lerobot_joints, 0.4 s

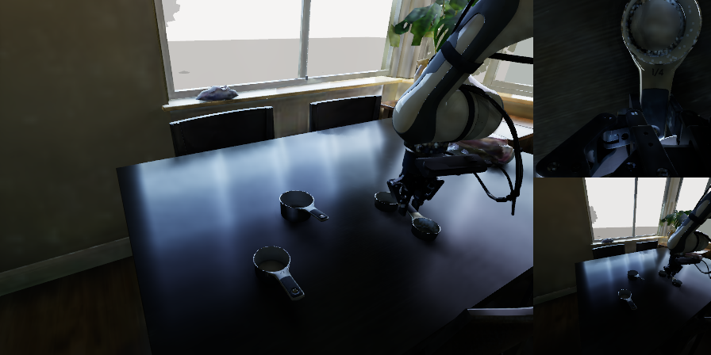R joints 3 39 -13 -115 17 152 -3, 582 -113 24, 0 0 -100, 33 94 0, 27. Camera 207 502 439, 78 -43 -46, -48 -88 0
{"j1.pos": 3.4, "j2.pos": 38.8, "j3.pos": -13.2, "j4.pos": -114.7, "j5.pos": 17.5, "j6.pos": 152.3, "j7.pos": -3.4, "grip.pos": 30}

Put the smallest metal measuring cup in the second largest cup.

{"j1.pos": 6.0, "j2.pos": 29.7, "j3.pos": -16.6, "j4.pos": -117.6, "j5.pos": 14.3, "j6.pos": 146.0, "j7.pos": -1.6, "grip.pos": 0}
